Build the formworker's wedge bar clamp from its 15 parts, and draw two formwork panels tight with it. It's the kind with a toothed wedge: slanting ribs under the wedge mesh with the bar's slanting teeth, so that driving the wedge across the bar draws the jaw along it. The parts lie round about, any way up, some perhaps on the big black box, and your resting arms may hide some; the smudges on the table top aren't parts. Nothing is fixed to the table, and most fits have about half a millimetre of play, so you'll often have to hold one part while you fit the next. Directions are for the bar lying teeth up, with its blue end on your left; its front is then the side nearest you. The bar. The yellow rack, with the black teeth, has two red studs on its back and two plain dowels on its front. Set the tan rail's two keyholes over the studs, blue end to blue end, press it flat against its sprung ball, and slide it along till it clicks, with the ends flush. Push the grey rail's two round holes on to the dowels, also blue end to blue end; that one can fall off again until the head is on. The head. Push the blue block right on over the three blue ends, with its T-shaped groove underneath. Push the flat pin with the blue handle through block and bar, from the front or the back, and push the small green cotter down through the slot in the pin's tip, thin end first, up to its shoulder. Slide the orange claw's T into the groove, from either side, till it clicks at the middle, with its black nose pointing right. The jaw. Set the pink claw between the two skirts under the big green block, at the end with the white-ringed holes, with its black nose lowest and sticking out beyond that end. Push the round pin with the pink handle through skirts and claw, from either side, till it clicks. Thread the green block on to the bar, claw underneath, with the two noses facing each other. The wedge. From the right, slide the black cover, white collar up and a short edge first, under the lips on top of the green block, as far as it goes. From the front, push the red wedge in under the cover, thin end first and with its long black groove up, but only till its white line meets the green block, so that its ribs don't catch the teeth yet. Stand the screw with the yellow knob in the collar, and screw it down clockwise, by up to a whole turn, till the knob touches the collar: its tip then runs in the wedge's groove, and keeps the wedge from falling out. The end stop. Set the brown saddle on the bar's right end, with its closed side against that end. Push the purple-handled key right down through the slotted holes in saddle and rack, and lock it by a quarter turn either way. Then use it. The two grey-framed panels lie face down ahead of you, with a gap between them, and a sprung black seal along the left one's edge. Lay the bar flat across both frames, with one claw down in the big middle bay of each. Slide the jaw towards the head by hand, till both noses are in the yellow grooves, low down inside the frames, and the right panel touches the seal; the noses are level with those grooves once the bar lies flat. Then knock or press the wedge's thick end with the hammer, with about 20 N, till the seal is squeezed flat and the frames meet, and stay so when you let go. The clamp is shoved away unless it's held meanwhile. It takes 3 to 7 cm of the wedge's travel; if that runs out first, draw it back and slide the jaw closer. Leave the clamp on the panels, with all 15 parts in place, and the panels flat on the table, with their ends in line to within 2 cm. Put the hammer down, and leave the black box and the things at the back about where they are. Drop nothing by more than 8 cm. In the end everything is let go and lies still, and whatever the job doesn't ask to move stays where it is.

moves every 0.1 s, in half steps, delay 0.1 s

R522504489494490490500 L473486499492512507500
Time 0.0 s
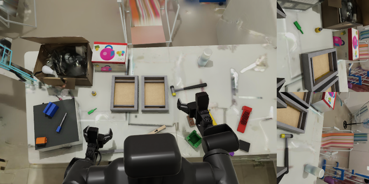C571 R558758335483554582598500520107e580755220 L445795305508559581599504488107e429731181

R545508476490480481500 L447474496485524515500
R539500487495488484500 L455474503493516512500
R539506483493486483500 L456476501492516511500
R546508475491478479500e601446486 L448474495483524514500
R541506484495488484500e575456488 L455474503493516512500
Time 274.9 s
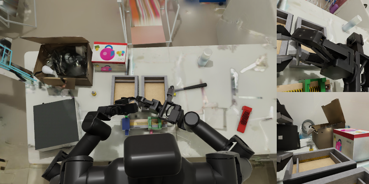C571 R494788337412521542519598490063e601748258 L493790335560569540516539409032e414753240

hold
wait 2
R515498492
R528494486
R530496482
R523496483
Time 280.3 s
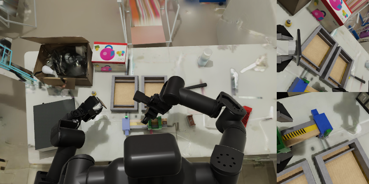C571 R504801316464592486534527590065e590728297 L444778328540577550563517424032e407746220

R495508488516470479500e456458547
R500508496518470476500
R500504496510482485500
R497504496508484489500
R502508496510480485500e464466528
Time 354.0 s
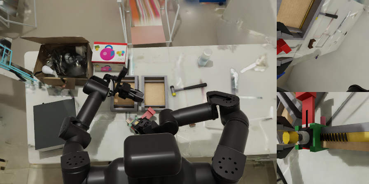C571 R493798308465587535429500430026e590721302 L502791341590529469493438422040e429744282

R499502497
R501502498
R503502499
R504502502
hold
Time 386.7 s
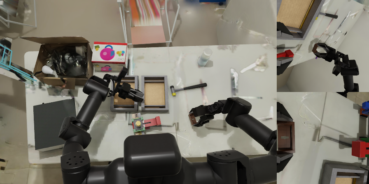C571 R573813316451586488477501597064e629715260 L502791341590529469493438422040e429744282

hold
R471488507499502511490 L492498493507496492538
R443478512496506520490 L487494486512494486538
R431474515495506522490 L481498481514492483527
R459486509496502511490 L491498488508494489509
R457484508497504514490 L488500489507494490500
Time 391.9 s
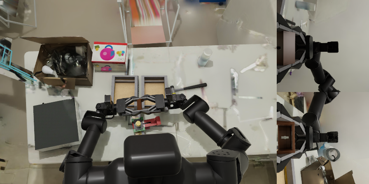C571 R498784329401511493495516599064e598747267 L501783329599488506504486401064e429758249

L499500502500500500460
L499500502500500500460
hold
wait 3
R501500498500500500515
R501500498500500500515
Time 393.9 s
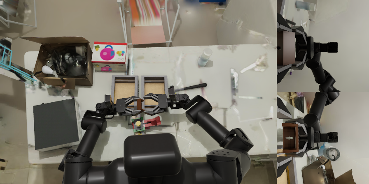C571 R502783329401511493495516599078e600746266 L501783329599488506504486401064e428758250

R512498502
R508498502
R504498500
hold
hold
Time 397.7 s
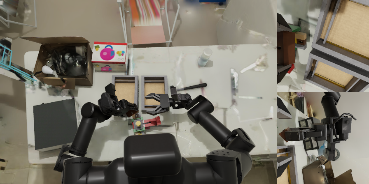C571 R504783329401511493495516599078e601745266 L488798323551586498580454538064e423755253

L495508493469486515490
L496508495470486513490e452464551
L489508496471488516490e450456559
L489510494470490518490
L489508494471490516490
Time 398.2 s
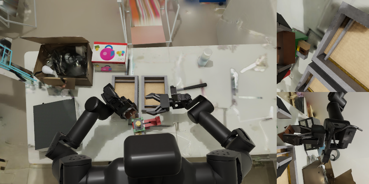C571 R504783329401511493495516599078e601745266 L486800321541589478578479559064e416749263

L491514495473488512490
L491520495476490514490
L498524495486496508490e494478531
L501524498
L499522497
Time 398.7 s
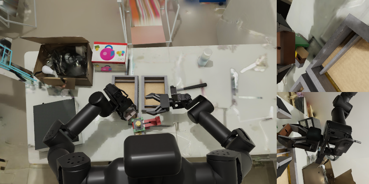C571 R504783329401511493495516599078e601745266 L485804319535586464574498568064e413742273

L502516496e492486511
L505514496e490484515
L496514498
L499514497
L502514496
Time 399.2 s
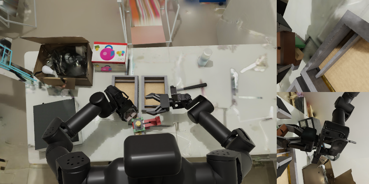C571 R504783329401511493495516599078e601745266 L485808319535587464574499568064e412740276

L504510497
L502504496e495490509
Le494488511
hold
hold
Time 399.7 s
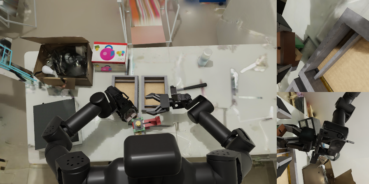C571 R504783329401511493495516599078e601745266 L485809318535587464574498568064e412739277

hold
hold
L506494506499512502490
L513488509501526503490
L519482515503532499490
L516482516503534499490
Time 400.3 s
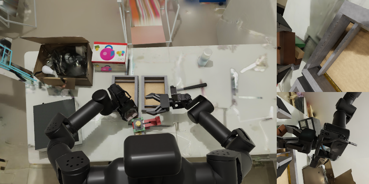C571 R504783329401511493495516599078e601745266 L487808319529587460582499558064e416738281

L516482516503534499490e533472552
L518480517503532499490e535468553
L513482518502534501490
L515482515498534499490
L515494510498526499490
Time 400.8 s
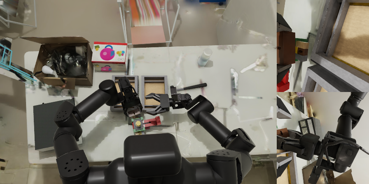C571 R504783329401511493495516599078e601745266 L491803322517587453595498530064e425733292

L510506510499522502490
L506516501499512502490
L503518499
L499518497e505490507
L503516495e506488510
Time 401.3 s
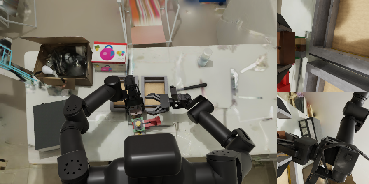C571 R504783329401511493495516599078e601745266 L492806323511586451598498519064e433730297

L498512499
L501512498
L502512496
L502512496
L502506496
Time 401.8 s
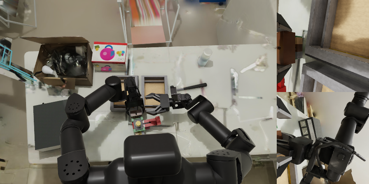C571 R504783329401511493495516599078e601745266 L492809323511587451598498519064e434729298

hold
hold
hold
L501506498
L501510498498502499490
L500506500
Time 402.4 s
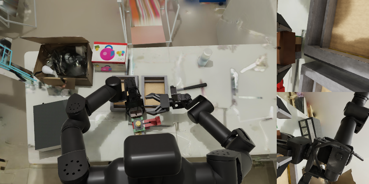C571 R504783329401511493495516599078e601745266 L492810322511587451598498518064e434730298

hold
hold
hold
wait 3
L500502500500500500505
L501504498
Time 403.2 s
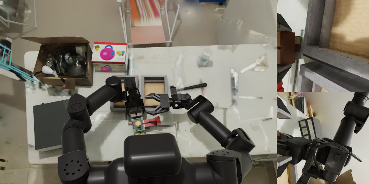C571 R504783329401511493495516599078e601745266 L492811322511586450598498518064e436730298

L501504498
L500504500
L500506500
L500506500
L498506499
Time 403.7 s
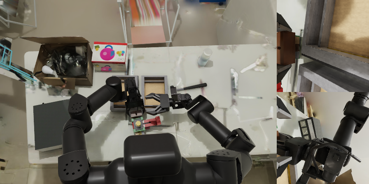C571 R504783329401511493495516599078e601745266 L493811322511586450598498518064e436730298

L498504499
L501504498
L503504499
L501506498
L498506499
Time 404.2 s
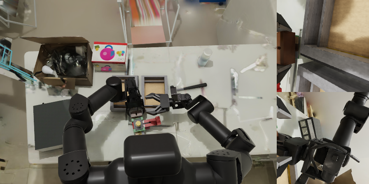C571 R504783329401511493495516599078e601745266 L493812322511586450598498518064e437730298

L498510499
L500512500
L501512498
L501512498
L499508497
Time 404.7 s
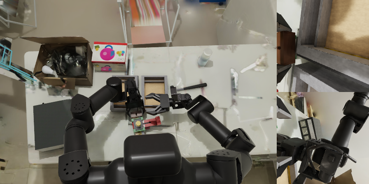C571 R504783329401511493495516599078e601745266 L493814322511586450598498518064e439731298

L499504497
hold
hold
L499502497500500500508
L500502496
L500502496
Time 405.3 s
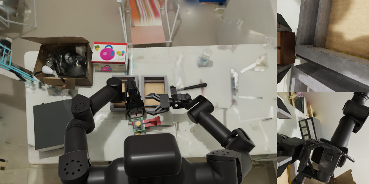C571 R504783329401511493495516599078e601745266 L493815322511586450598498517064e439731298

L500502496
hold
hold
hold
hold
R526508487506496494463 L501500498500500500515
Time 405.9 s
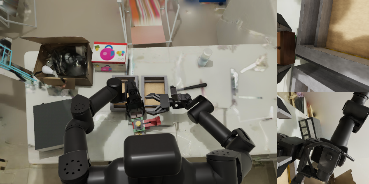C571 R504783329401511493495516599078e601745266 L493815321511586450598498518064e439731298

R553516474510494485463 L500500500500500500515
R566520470512494482474 L499500502500500500511
R538510480507496490492
R538512480507494490500 L501490507
R552516471512492486500 L500480513
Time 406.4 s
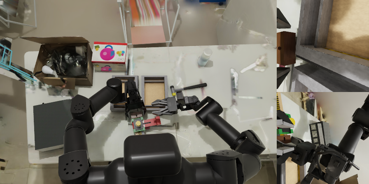C571 R515786324403522490492509599042e610740263 L493815321511586450598498518079e438731298

R566520470512492482500 L498474517
R538512480507496488500 L500480513
R537510482507496490500 L500482513
R551514473512492486500 L499476515
R566520470512492482500 L497472519
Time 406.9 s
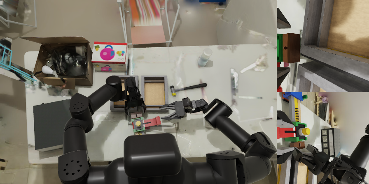C571 R526789318406533487487502599042e616734260 L492811323510586450599498517079e438730299

R540510481507494490500 L497482514
R540512481507494490500e514486483 L501492507
R553516474510492485500 L501496503
R565518469511492483500 L501496503
R540510481507494490500 L500498504
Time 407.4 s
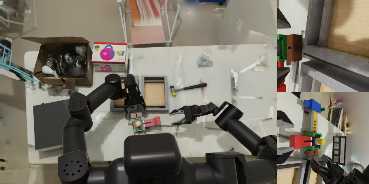C571 R540793312412546485480494598042e623728255 L492808325510586450598498517079e437729300

R540512481506494489500 L500498504
R553516474509490487500 L501498503
R566518470511490483500 L501496503
R542512482506494489500 L501496503
R540512481506492489500 L501496503
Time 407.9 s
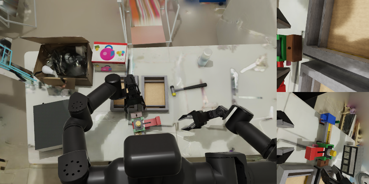C571 R554797305420558482471489595042e628720253 L492808325510586450598498517079e437729300

R553516474509490487500 L501498503
R566520470509490484500 L500498504
R541512479506494489500 L500498504e501490507
R540512481506492489500 L501496503
R554514472508488486500 L498498504
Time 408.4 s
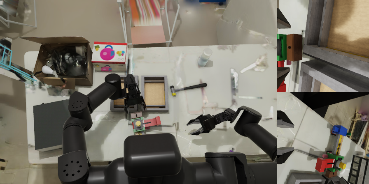C571 R565800300428567481463486592042e631714251 L492808325511586450598498518079e437728300

R565518472509488484500
R542512482505492491500
R540512481505492491500
R554516472508488486500
R567518468507488483500
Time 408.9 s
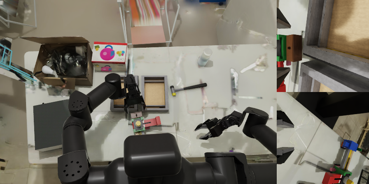C571 R579804293439576479451484586042e634708250 L492808325510586450598498517079e437727300

R540510481503492490500
R541512479503492490500
R554516472508488486500
R567518468507486483500
R539510478503490490500
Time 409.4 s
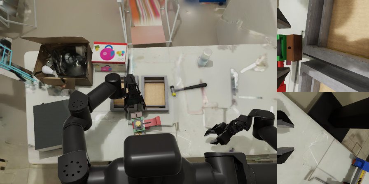C571 R591808287449583478442486580042e635702250 L492808325511586450598498517079e437727300

R539512478503492490500
R554516472505486487500
R564516466504484484500
R538510480502492492500
R539510478502492492500
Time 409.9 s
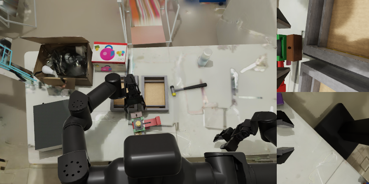C571 R605811280463590477431490571042e636697249 L492808325511586450598498517079e437727300

R555516471503486486500
R563516468504486484500
R538510480502492492500
R530508482499492493500
R532510483502492492500
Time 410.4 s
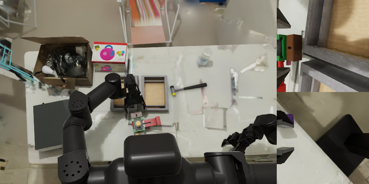C571 R617814275474594476423495564042e637694249 L492808325511586450598498517079e437727300

R529510484502494492500
R524506486501494494500
R517506489502496496500
R516504491502496496500
R514504492
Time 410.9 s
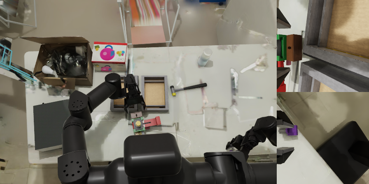C571 R623816272481595477420498559042e637692249 L492808325511586450598498517079e437727300

R511504492499498497500
R513504493500498496500
R511504492500496496500
R508502493
R505502496
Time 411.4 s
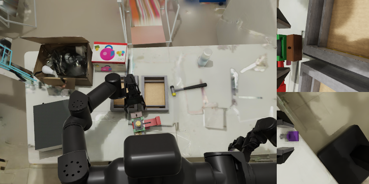C571 R626817270484596477418500557042e637692249 L492808325511586450598498517079e437727300

hold
hold
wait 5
R496518495
R494536490503498499500
R490538490
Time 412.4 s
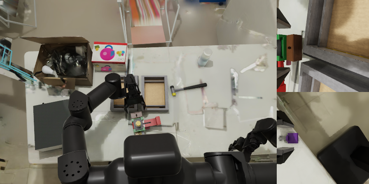C571 R627819269485596477418501557042e637693249 L492808325511586450598498517079e437727300

R491532491
R495520497500502500460
R497506501500502500460
R501500503500500500472
R501500503500500500476
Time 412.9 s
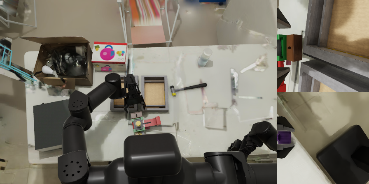C571 R625825267485596477418500557025e636697248 L492808325511586450598498517079e437727300

R501500503500500500476
R498500504502500501476
R497456505
R498410504
R506434501
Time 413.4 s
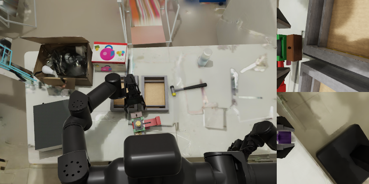C571 R625822268483596477418499557025e637694248 L492808325511586450598498517079e437727300

R502482496
R496502495
hold
hold
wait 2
R470494513504508509490 L502492496498488499460
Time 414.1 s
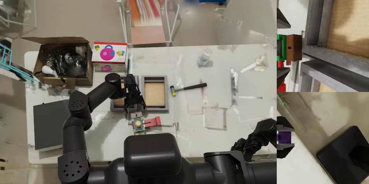C571 R626813268485596477417500556025e637685250 L492808325511586450598498517079e436727300

R443490526507516517490 L505486496498474499460
R451488523506514515490 L501488494499476497460
R452488526508514514490 L503486490499476497469
R442486528511518517490 L506484489498472499481
R449488522508514515490 L503486490498476499491
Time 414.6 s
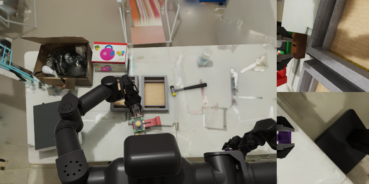C571 R612811273469594487427485567025e637684250 L493805325522586453592497538024e426728297

R450488521506514515490 L503486490499476497500e465520467
R441486529508518518490 L503486490498472499500e464526462
R448488524508514515490 L506488489496476498500
R448490524508514515490 L505486491499476497500
R437488527510516519490 L504484493499472497500
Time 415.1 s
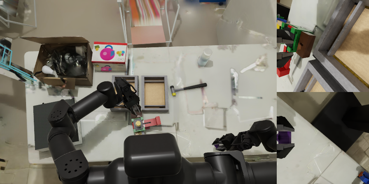C571 R599808279454589498440471575026e637684250 L494801323533585458581497558019e417731290

R446488523507514517490 L500488491498476499500e478520465
R446488523507514517490 L503488490498476499500e483526461
R439486528510518519490 L506486489497470496500
R445488522508514515490 L504486493499476497500
R446490521508514515490 L503486490498476499500
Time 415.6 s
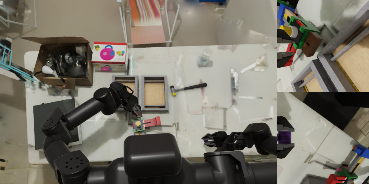C571 R585805285442581512456457579026e637686249 L495798322543584466566497575019e412734283

R437486527510518519490 L505484491498472499500e491528459
R446488521507514517490 L503486490498478499500e499534456
R446488521505514516490 L506486489497476496500
R439488528508518518490 L505486491497470496500
R445488522507514517490 L502488492498476499500
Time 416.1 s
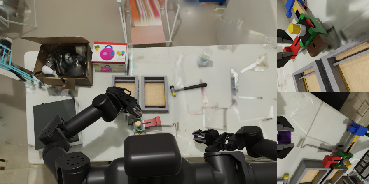C571 R570802292433569527477445581026e637691248 L497794321551583477544497590019e409739274

R446490521507514517490 L503486490498476499500e507528463
R438488526508518518490 L502484492498472499500e513536455
R445488518507516517490 L507488488497476496500
R444488520507514517490 L505486491499476497500
R439488524508518518490 L504484493498472499500
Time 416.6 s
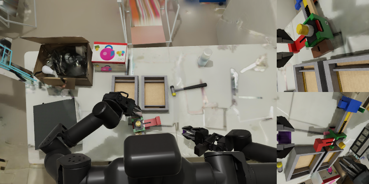C571 R555799298428555542498438578026e636700246 L497791319556582489522498597019e410744266

R444488520507514517490 L505486491498476499500e516524470
R446488521507514517490 L505486491499476497500e520526468
R441486529507518520490 L506484489497472496500
R446488521507514517490 L505486491499476497500
R446488521507516517490e475558475 L507486492499476497500
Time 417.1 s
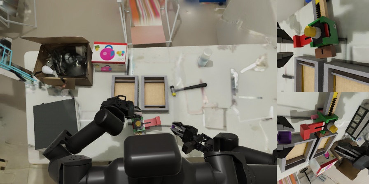C571 R541796305428540556519434572026e632713244 L498787318558582502498499600019e414749260

R438488526508518518490e466568470 L505484491498472499500
R447488521507516517490 L505484491498476499500
R451488523507516517490 L507486490499476497500
R444488528508518518490 L505486491499472497500
R446488523508514515490 L506486489496478498500
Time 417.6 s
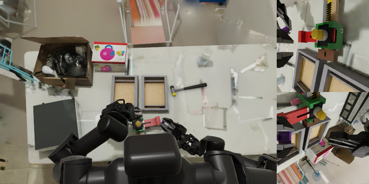C571 R527793310432525569540434563026e624728239 L499784317556581516474500597019e419753256

R445488525508514515490 L506486489496476498500
R446488528508516518490 L506484494499474497500e544520483
R449488522507514517490 L507486490499478497500e562530465
R472494514504508509490 L508496489496488498500
R477496513503508506490 L513512489496494500500
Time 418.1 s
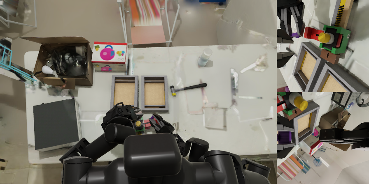C571 R514790316439511578557437553026e612741236 L499779316553580527454501589019e429757252

R476496514505508507490 L510516499498494499500
R473492512504506509490 L512516500498494499500
R480494512503506506490 L508512502
R484494509503504504490 L506508501500496500500
R486498508503504504490 L504508500
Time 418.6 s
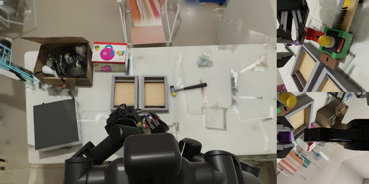C571 R508789318443505582564439548026e606746235 L502782316552580528450502587019e435760249

R488498509503504504490 L504508500498496499500
R487496507503502504490 L502508501
R489494508503504504490 L502506501
R490496506 L502506501500498500500
R494498503 L502504501
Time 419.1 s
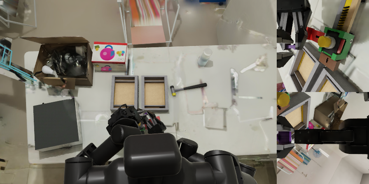C571 R505788319446502584567441544026e602749235 L503784317552580529448502586019e437760247

hold
R500500504
hold
hold
hold
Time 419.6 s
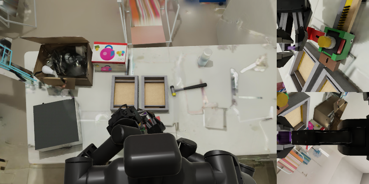C571 R505788320446502584567441544026e602749235 L503784317552580529448502585019e438760247

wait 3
L505510503
L511518506
L511518504496500498500
L509516505
R496494498 L505510503
R492490493 L504510500
